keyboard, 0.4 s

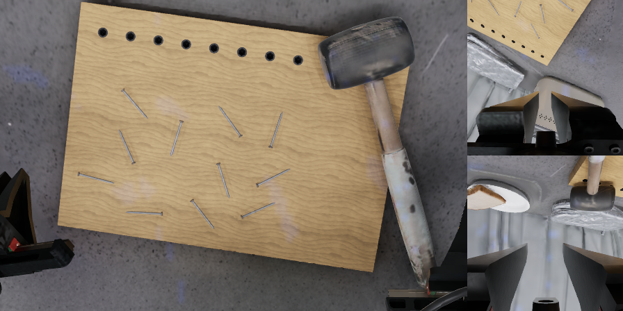R 181 529 -113, 3 57 82, -99 13 -5, 37. L -197 516 -98, 12 78 61, -93 31 -21, 14. Camera 708, -4 99 -14, 100 5 0

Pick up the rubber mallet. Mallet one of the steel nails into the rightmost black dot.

R> a62 f63 w35 k15 q4 l14 x1 L> d39 f81 w44 k34 q9 l5 x1
